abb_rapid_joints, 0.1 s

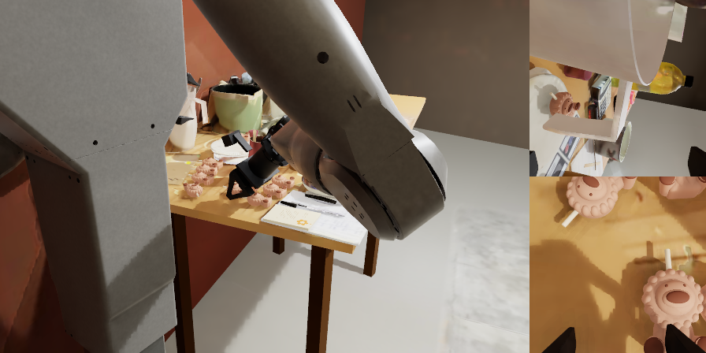R joints -4 -45 47 111 5 -21 53, 317 -36 32, -10 65 -75, 99 15 0, 52. L joints -29 -10 9 -126 88 14 -26, 451 243 170, 94 -1 -35, 35 2 94, 89. Camera -379 -664 475, 72 57 -40, 62 -78 1
T_ROB_R: MoveAbsJ [-4.4,-45.3,47.1,110.8,5.0,-20.9,53.1], vmax, fine, tool0;
T_ROB_R: g_MoveTo 51.8;
T_ROB_L: MoveAbsJ [-28.6,-10.4,8.6,-125.7,87.7,13.9,-26.1], vmax, fine, tool0;
T_ROB_L: g_MoveTo 89.2;

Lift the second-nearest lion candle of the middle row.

T_ROB_R: MoveAbsJ [-3.1,-46.2,47.6,111.9,5.7,-22.0,51.4], vmax, fine, tool0;
T_ROB_R: g_MoveTo 52.7;
T_ROB_L: MoveAbsJ [-28.3,-10.4,8.5,-125.7,87.6,13.9,-26.5], vmax, fine, tool0;
